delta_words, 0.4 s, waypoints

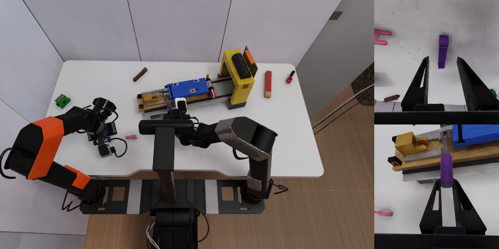R -49 797 464, -33 50 80, 94 26 23, 15. L -316 857 389, -8 97 25, -95 0 -31, 38. Camera 896, 2 89 46, 100 -2 0

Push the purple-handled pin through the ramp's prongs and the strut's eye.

R right 0 close 15 L left 3 down 14 away 8 tipaway 0 open 1
